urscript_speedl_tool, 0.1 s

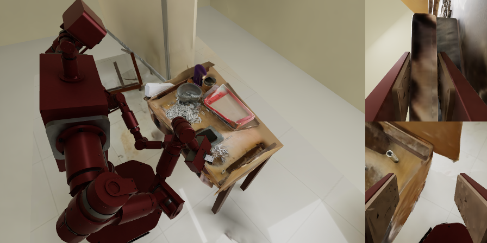R 116 802 377, 46 86 -21, -42 0 -91, 42. L 45 897 553, 100 -1 -1, 1 100 -1, 15. Camera 934, 0 78 63, 100 0 0

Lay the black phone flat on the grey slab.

speedl(in_tool([0.000, 0.000, 0.000, 0.00, 0.00, 0.00]), a=5) # right
rq_move(110) # right
speedl(in_tool([-0.007, -0.005, 0.002, 0.04, -0.03, 0.07]), a=5) # left
rq_move(255) # left
